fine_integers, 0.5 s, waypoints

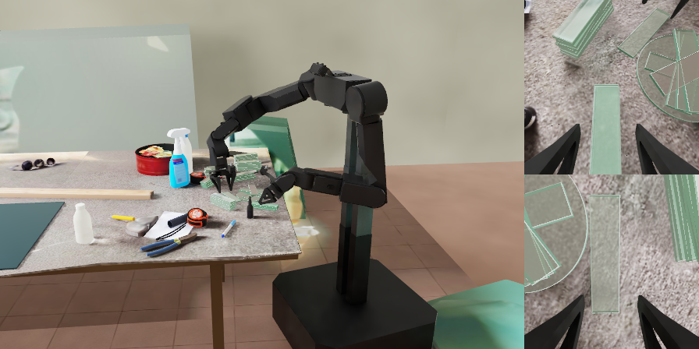R 428 -208 24, -6 31 -95, 97 24 2, 53. L 319 -16 37, 57 -44 -69, -61 -79 0, 53. Camera 927 1698 809, -31 -89 -34, -94 33 0
42838,-20835,2393,-17811,-22748,-3056,5292,31887,-1558,3708,25386,-8640,10827,5346

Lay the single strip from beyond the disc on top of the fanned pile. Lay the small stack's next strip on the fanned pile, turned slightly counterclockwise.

42272,-20636,1793,-17787,-22647,-2935,5384,31764,-1303,3108,25472,-8828,10697,5420
